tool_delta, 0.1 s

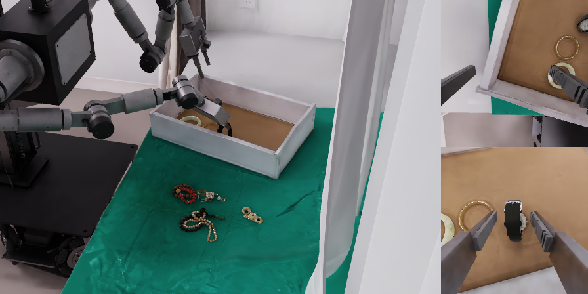R 7 1199 1709, 42 80 42, 73 -2 -69, 42. L -58 1110 1942, 29 95 -7, -21 -1 -98, 92. Camera 1275, 0 61 80, 100 0 0

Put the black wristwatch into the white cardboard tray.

R504501490500500500501 L500500500500500500500
